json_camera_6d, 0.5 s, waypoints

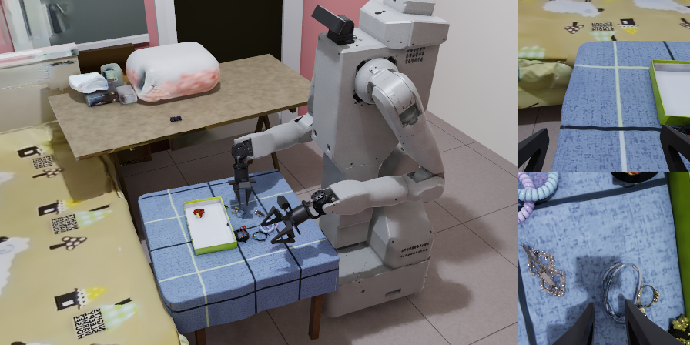R -61 121 2050, 7 98 17, -99 9 -14, 24. L 35 204 1764, -87 49 -5, -35 -53 77, 89. Camera 1299, 0 -83 -56
{"right": {"position": [-0.061, 0.121, 2.050], "rotation": [0.150, 0.155, -0.976, -0.986, 0.091, -0.137], "gripper": 0.024}, "left": {"position": [0.035, 0.204, 1.764], "rotation": [-0.353, -0.688, -0.634, -0.348, -0.532, 0.772], "gripper": 0.089}}

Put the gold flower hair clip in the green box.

{"right": {"position": [-0.055, 0.153, 2.055], "rotation": [0.151, 0.148, -0.977, -0.986, 0.094, -0.138], "gripper": 0.024}, "left": {"position": [0.036, 0.206, 1.765], "rotation": [-0.353, -0.688, -0.634, -0.348, -0.532, 0.772], "gripper": 0.089}}
